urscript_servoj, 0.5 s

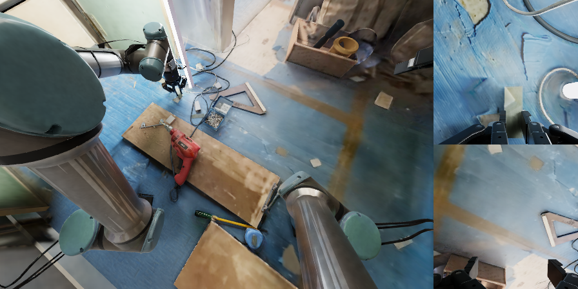R joints 44 -126 111 -94 -69 -40, 375 -446 413, 46 3 -89, 3 100 5, 87. L joints -92 -123 -94 -53 90 -210, 638 232 32, 0 0 -100, 47 -88 0, 23. Camera 112 1 646, 33 1 -95, 1 -100 -1
servoj([0.7653, -2.1957, 1.9381, -1.6386, -1.2108, -0.7037]) # right
rq_move(0) # right
servoj([-1.6057, -2.1399, -1.6451, -0.9315, 1.5746, -3.6593]) # left
rq_move(189) # left

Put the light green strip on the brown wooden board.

servoj([-1.3900, -1.8705, -1.9535, -0.8842, 1.5745, -2.7153]) # left
rq_move(255) # left
